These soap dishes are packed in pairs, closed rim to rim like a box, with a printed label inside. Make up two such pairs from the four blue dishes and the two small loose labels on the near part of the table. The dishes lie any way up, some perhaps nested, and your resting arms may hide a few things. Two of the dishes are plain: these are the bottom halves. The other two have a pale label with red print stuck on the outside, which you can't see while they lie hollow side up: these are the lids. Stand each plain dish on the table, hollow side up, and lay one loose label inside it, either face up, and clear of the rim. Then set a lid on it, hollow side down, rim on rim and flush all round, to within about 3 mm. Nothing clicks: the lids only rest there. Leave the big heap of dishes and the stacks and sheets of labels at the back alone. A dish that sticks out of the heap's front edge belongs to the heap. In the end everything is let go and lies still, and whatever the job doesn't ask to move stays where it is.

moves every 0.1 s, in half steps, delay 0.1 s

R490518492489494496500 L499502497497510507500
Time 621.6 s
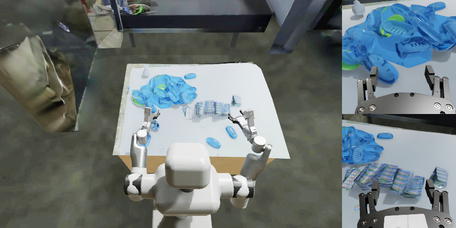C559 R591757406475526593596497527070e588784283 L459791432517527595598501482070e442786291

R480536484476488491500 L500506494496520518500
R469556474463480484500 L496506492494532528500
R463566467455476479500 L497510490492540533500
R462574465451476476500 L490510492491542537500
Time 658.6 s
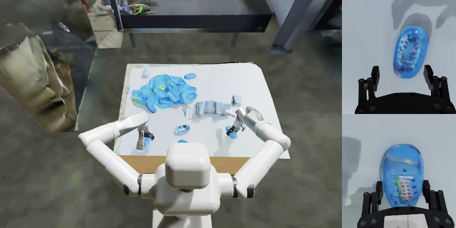C559 R603825401499600501592500540059e617714338 L448809382500600499401500516067e399705333

L486494508502506501500
L486494508503506499500
L486494508503506499500
L487494506500504500500
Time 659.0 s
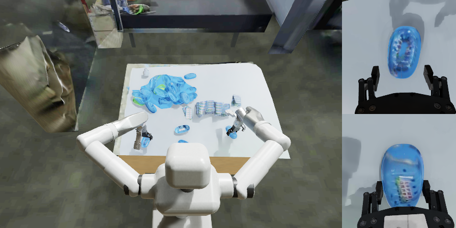C559 R603825401499600501592500540059e617714338 L445808383500600500402500521067e398705332

L496496505
L500496506
L502496505
L502496505
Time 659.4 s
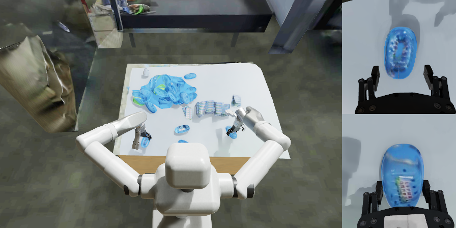C559 R603825401499600501592500540059e617714338 L444808383500600499402500521067e398706331

L502496505
L500498504
hold
hold
hold
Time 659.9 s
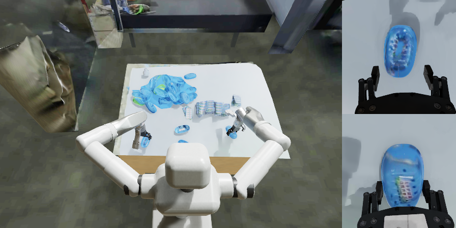C559 R603825401499600501592500540059e617714338 L444808383500600499402500521067e398706331

hold
R491482497 L501524498500506500500
R481462495498496499490 L499548497500510500500
R455460496500488500490 L499552491498508499500
R437470498503484499490 L501542492498506499500
R422480490502482501490 L500536494
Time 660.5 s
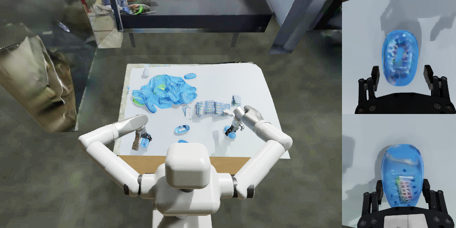C559 R596821399501600499589500545059e618712337 L444816383500600500404500528067e399709333

R446484497501488503490 L500524496500502500500
R448484498501488503490 L500518496
R438484494500486500490 L501518496
R420482492500482500490 L500522496
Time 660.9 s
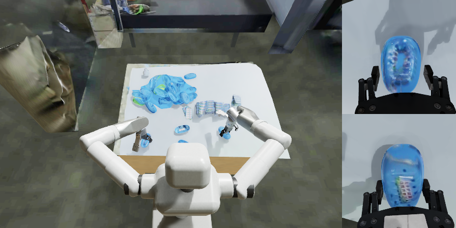C559 R585819397500600499585500553059e616710339 L444820383500600501404500528067e399711334

R446484497502488501490 L499516497
R448484496502488501490e479476516 L499508497
R440482495502484501490e471472521 L499504497
R426480494503480499490 L499504497
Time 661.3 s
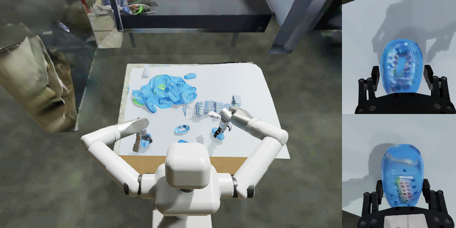C559 R573817395500600499579501561059e612708342 L444822383500600501404500528067e400712334

R450486496501488498490 L499502497
R447486493500488500490 L499502497498500499483
R438482494502484501490 L499502497500500500483
R422480490502480501490 L498502499499500502488
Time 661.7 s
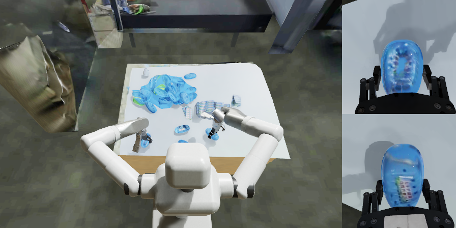C559 R563815393500600499574500567059e608706345 L444822383500600500404500528061e400712334

R448484496502488501490e465476519 L500500500500500500492
R448486496500488500490e463474518 L500500500500500500492
R442484495501484498490 L498502499500500500492
R424482491502482501490 L498500499
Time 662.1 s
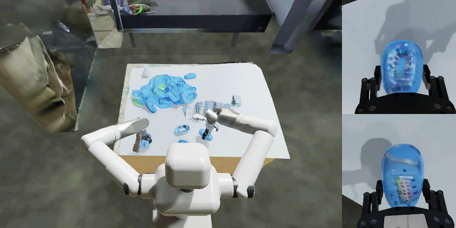C559 R550813390500600499566500575059e601703349 L444822383500600500404500529059e400712334

R448484496502488501490 L500500500
R453486495500488500490e461478513
R451486495500488500490e457476514
R448484496503488499490
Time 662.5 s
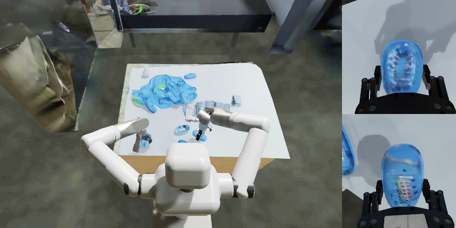C559 R539811388500600499559501581059e594701352 L444822383500600500404500529059e400712334

R460488498503490499490
R466488500502492501490
R478490501
R482490502500496500490e475480504
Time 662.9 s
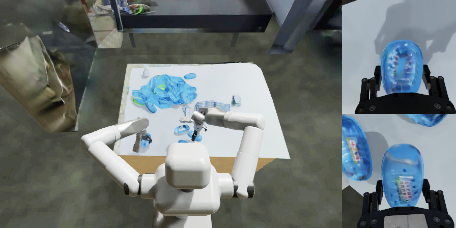C559 R533810387500600500555501584059e588699354 L444822383500600500404500528059e400712334

R482492502501494498490e471478502
R483490504
R485492501502496501490
R486492503
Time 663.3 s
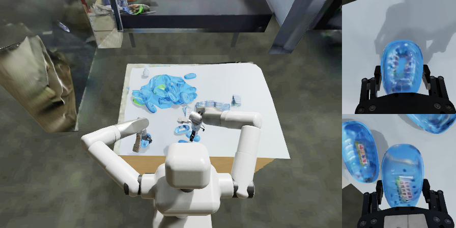C559 R530810387500600499552500585059e585698354 L444822383500600500404500528059e400712334

R482492502502496501490
R485492501
R490492503e485486501
R496494505e489488500
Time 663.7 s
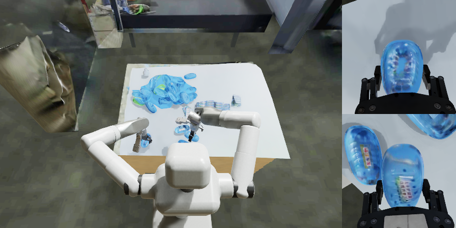C559 R527809386500600500551500586059e583697355 L444822383500600500404500528059e400712334

R500494504
R500494504
R500494504
R499496504
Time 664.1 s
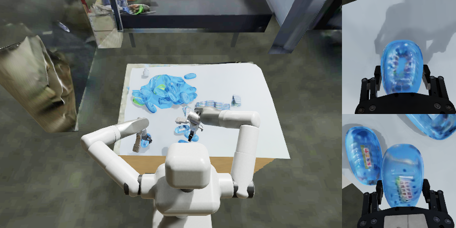C559 R527809387500600500551500586059e582696355 L444822383500600500404500528059e400712334

hold
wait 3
R484512481
R468522460
R459528449
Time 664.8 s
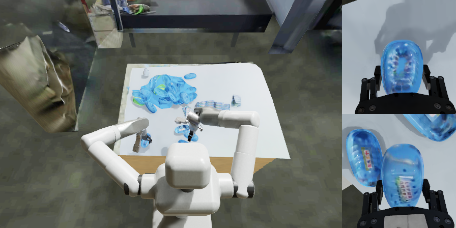C559 R525809385500600501551499586059e581696355 L444822383500600500404500528059e400712334

R465526455
R473522464
R477518470
R484514479
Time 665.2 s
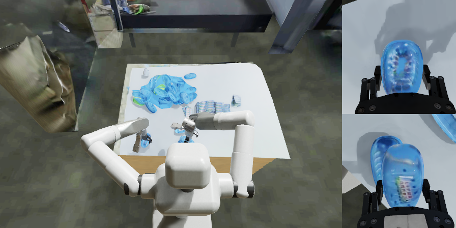C559 R519814377500600501551499586059e577699356 L444822383500600500404500528059e400712334

R490516486e502526505
R495518492e507530505
R495518490
R496516494
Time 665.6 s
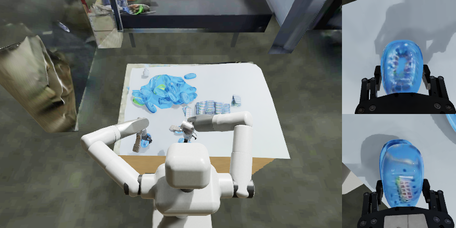C559 R517817375500600500551500586059e577702357 L444822383500600500404500528059e400712334

R495516496
R497516497
R501516498
R501510498
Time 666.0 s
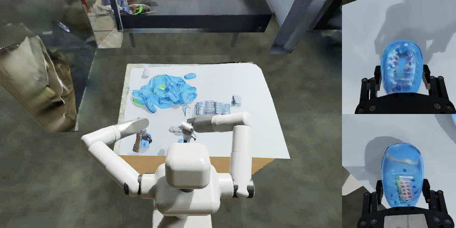C559 R517819375500600500551500586059e576704358 L444822383500600500404500528059e400712334

R501506496e506514502
R501504498e506512500
R501504498
hold
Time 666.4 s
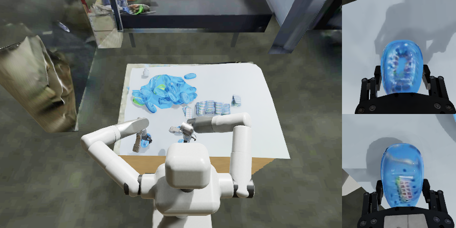C559 R517820375500600501551499586059e577705358 L444822383500600500404500528059e400712334

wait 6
R498502499
R498502499500502500514
hold
hold
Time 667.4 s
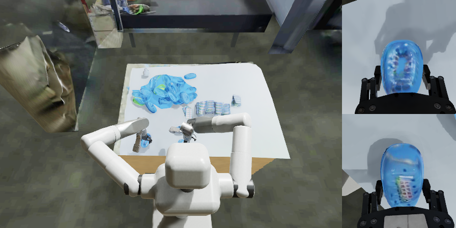C559 R517820375500600500551500586067e577706358 L444822383500600500404500528059e400712334

R500502500500500500494
R500500500500500500494
hold
R501500498498500499506
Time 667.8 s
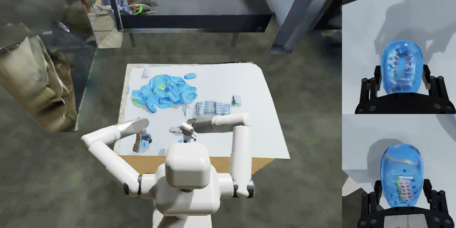C559 R517820375500600500551500586064e577706358 L444822383500600500404500528059e400712334

R500500500500500500506
R500500500500500500505
hold
hold
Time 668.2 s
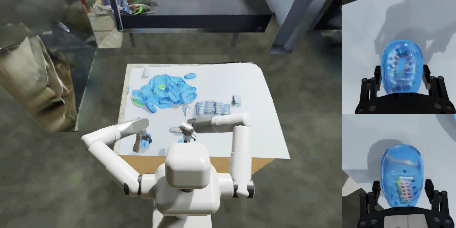C559 R517820375500600500551500586069e577706358 L444822383500600500404500528059e400712334

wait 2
R500478500 L504480500496498499490
R500456500 L511460500493494495490
R502448511506496513500 L535456509482482485490
R506452517509492527500 L555464514472470477490
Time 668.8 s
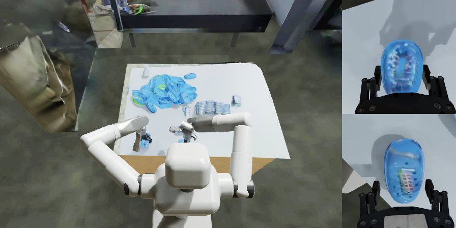C559 R516814375497600501550501587069e582703356 L447817381506599491403507522059e401711336

R513462516511490540500 L561468520469464476490
R515466518513490550500 L561470519467464475490
R522470517514490554500 L558472515467464475490
R523474517512488554500 L559474513465464474490
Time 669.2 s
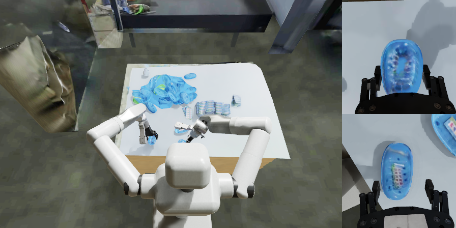C559 R518807379463592509540507592069e603704347 L461810383530591472405529491059e409710343

R524476515513488552500 L558476511465464474490
R525478518513488552500e586552430 L556478510464464476490
R526478516513488552500e569560436 L557478508464466476490e525536518
R527478521512492554500 L557480508464466476490e514548509
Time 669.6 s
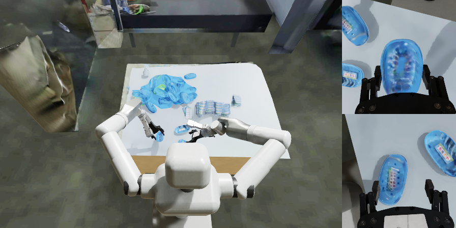C559 R520801382433574511526510596069e618710336 L473805385553576461416539461059e416711349

R525478520513490552500 L565476509464462472490
R526482522513488550500 L563476508463464473490
R526482522513488550500 L560478505462466475490
R526484522512490549500 L561478503463464473490e487552484
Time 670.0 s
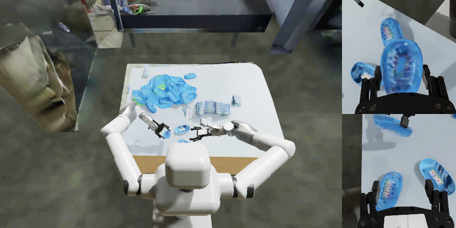C559 R525793386407536508512507599069e623722331 L487799387578549462442537427059e418721349

R522486521512488549500e477578511 L564474507464464472490e478552479
R518488520512488547500e467586513 L566468507462462469490
R513494516509494533500 L566470505464464472490
R509502510505496521500 L564470505464464472490
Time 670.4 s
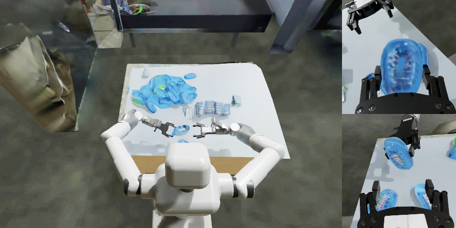C559 R528789389400507502502502600069e619733333 L498794389593527474467525409059e416728347

R504500506502498511500 L561470503464464472490
R499504502 L557472502466466472490
L543478499473476479490
L530484499481486487490
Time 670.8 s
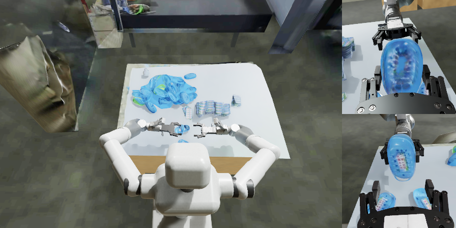C559 R529789390400500501501501600069e616738334 L510789390600505494494505400059e413733344

L515488501492492493490e493514489
L506492500e495512492
L500494504
L501494503
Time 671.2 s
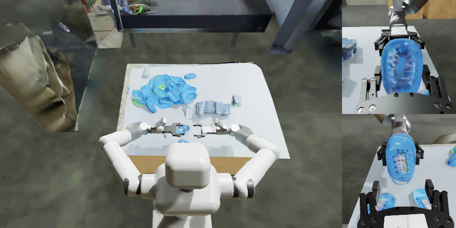C559 R529789390400500501501500600069e616738334 L513788390600501499499500400059e412735343

L501496503
L501494503
hold
hold
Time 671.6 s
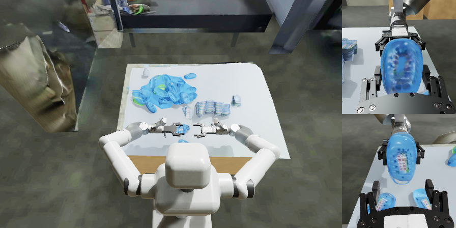C559 R529789390400500501501500600069e616738334 L513787390600500499499500400059e412735342

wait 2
R473508503
R450514503
R456512497
R465510496
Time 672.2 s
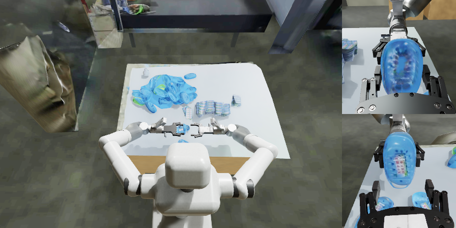C559 R522791391400499501501500600069e613739336 L513787390600500499499500400059e412735342

R466510500
R465510498
R471508498
R481508499
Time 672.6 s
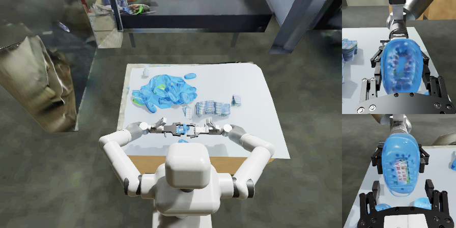C559 R517792391400500501501500600069e611741338 L513787390600500499499500400059e412735342

R484506498
R485504499
R486502497
R484502496
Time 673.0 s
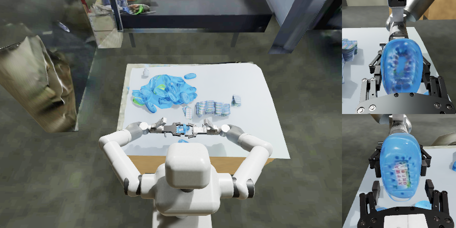C559 R513792391400500501501500600069e609741339 L513787390600500499499500400059e412735342

R484502498
R485502499e497510497
R494500500e500508496
hold
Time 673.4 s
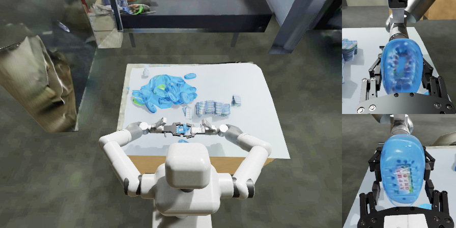C559 R511793391400500501501500600069e609742339 L513787390600500499499500400059e412735342

R500500500498500499481
R500502500498500499481
R500500500500500500487
R500500500500500500492
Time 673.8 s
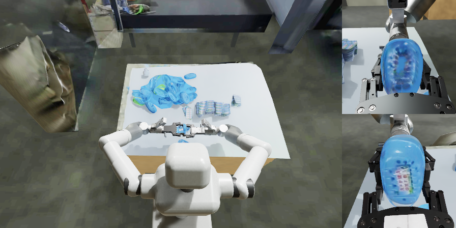C559 R511793390400500501501501600060e609742339 L513787390600500499499500400059e412735342

R500500500500500500492
R500500500500500500492
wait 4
L500502500500500500514
L500502500500500500512
L500500500500500500509
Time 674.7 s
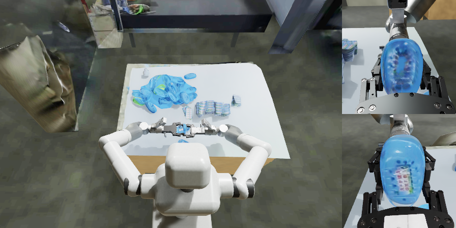C559 R511793391400500501501501600060e609742339 L513787390600500499499500400067e412735342

hold
hold
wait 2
R523502500500500496490 L473500498
R544504502501498492490 L445500499
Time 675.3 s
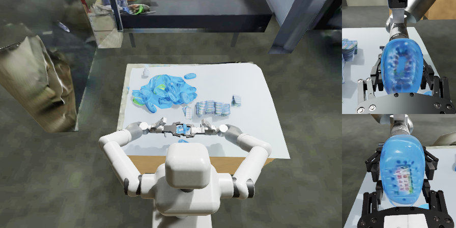C559 R512793390400501501501501600060e610740338 L512787390600500499499500400069e410734341

R535510502505496470490 L414502508499490504500
R511518504507494452490 L398500511497482507500
R500506504509492446490 L378496512497470514500
R500508504510492444490 L366494516495462519500e415458402
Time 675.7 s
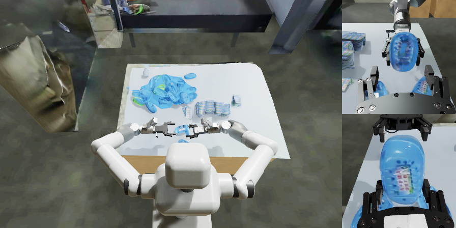C559 R516797390403526498498499600059e613733338 L495787392600504508508499400069e403731334

R500508504510490444490e504442508 L360492516494458521500e418460386
R497508503510490444490e493452514 L361486519496456518500
R493504506509492446490 L369486513496458518500
R492506504509490446490 L376488513496460518500
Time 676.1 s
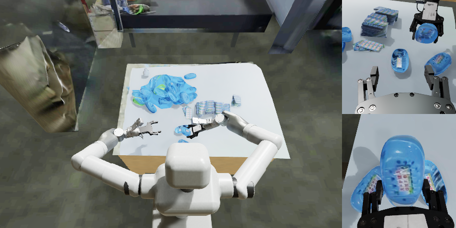C559 R518802391423563495491496600059e613721341 L468786395591519536537498407069e388723315

R495510502510490444490 L412492508498472512500
R497512503510490444490 L440494506499482508500
R495510502508488443490 L474498501499492504500
R497512503509488441490e412470542 L492498499
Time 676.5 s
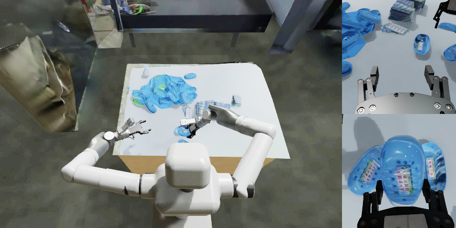C559 R518806391459591496483497598059e600710350 L451785397581527552554500416069e384719302

R496512505508488443490e405478537
R491512501506490449490
R494508504508494462490
R497506503505496474490
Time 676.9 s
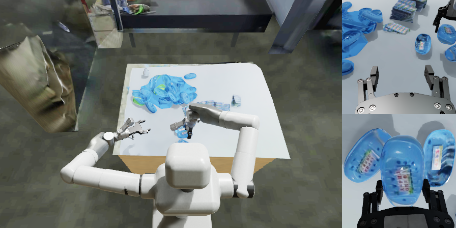C559 R518808392494600499476500597059e583705356 L451785397581527552554500416069e384718301

R501502503503498486490
hold
hold
hold
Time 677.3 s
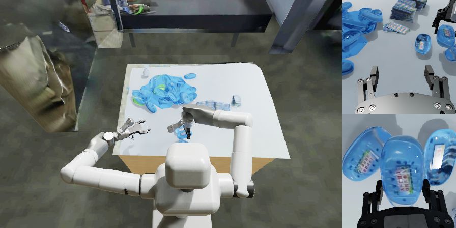C559 R518809392500600500475500597059e577704357 L451785397581527552554500416069e384718301

hold
R496510528
R491522554500498500490
R490530560
R492528550
R492522540500498500490
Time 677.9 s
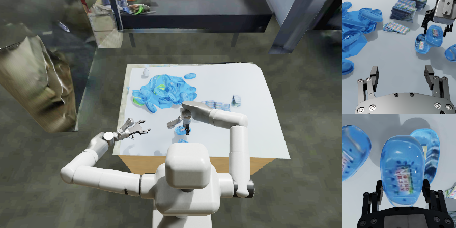C559 R516813403500600500474500596059e571709359 L451785397581527552554500416069e384718301

R493518531e482538504
R495514519e489534502
R493518508
R494520504
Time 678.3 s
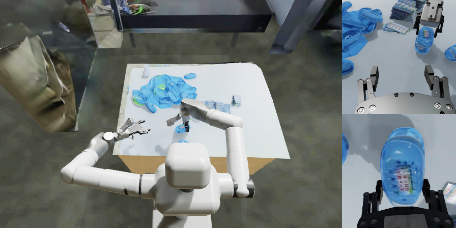C559 R516815408500600501473499596059e568714359 L451785397581527552554500416069e384718301

R497520503
R497518503
R499516504
R500512500
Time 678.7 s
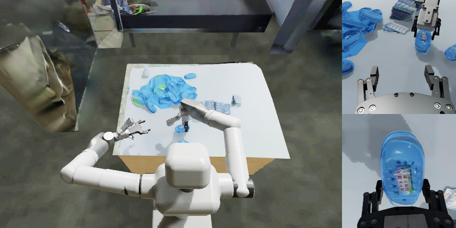C559 R515818409500600501473499596059e566716359 L451785397581527552554500416069e384718301

R499512497
R499514497e503522499
R499512497e503520499
R496506494
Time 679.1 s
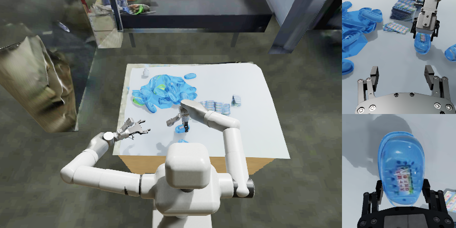C559 R515820410501600501472499596059e566718359 L451785397581527552554500416069e384718301

R499502497
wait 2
R500500496
R500500496
R499502497
R498504499
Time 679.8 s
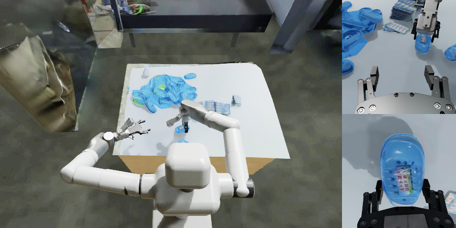C559 R515820409500600500473500596059e566719359 L451785397581527552554500416069e384718301

R498504499500500500514
hold
hold
R500500500500500500493
